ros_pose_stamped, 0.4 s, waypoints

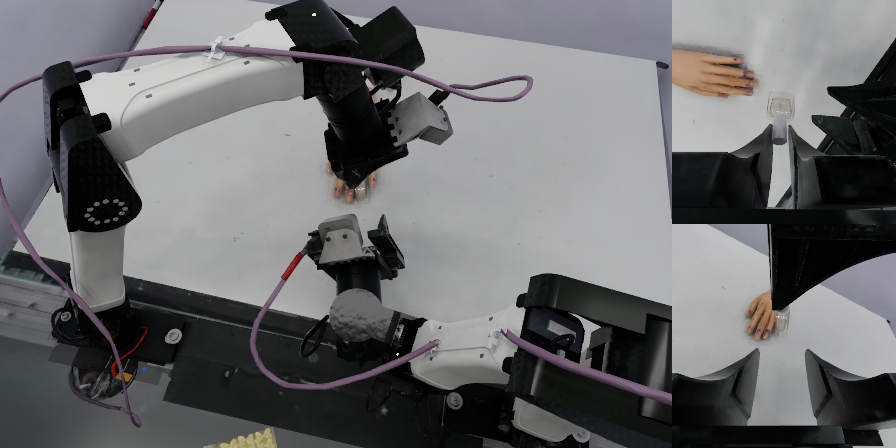R 201 -41 131, 97 23 -1, 22 -91 36, 51. L 260 -17 162, 7 -32 -94, -94 -34 5, 15. Camera -98 -71 722, 44 10 -89, 22 -98 -1
right_pose: {position: {x: 0.2014, y: -0.0415, z: 0.1307}, orientation: {x: 0.677, y: 0.212, z: 0.703, w: 0.046}}
right_gripper: {position: 0.0511}
left_pose: {position: {x: 0.2602, y: -0.0172, z: 0.1624}, orientation: {x: 0.809, y: -0.564, z: 0.122, w: 0.114}}
left_gripper: {position: 0.0147}

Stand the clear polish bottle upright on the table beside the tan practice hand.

right_pose: {position: {x: 0.2562, y: -0.0265, z: 0.1261}, orientation: {x: 0.695, y: 0.210, z: 0.686, w: 0.051}}
right_gripper: {position: 0.0502}
left_pose: {position: {x: 0.2602, y: -0.0173, z: 0.1619}, orientation: {x: 0.809, y: -0.564, z: 0.122, w: 0.114}}
left_gripper: {position: 0.0000}
